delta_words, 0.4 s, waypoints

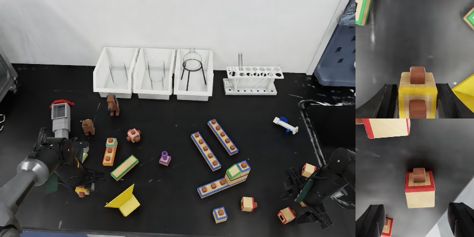R 319 705 274, -27 96 -7, 35 3 -94, 55. L -276 698 332, 0 100 7, 100 0 2, 31. Camera 766, 0 76 65, 100 0 0

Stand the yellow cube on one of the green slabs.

R right 0 tipaway 0 open 1 L left 11 up 7 away 5 tipaway 1 cw 20 tipleft 2 close 31
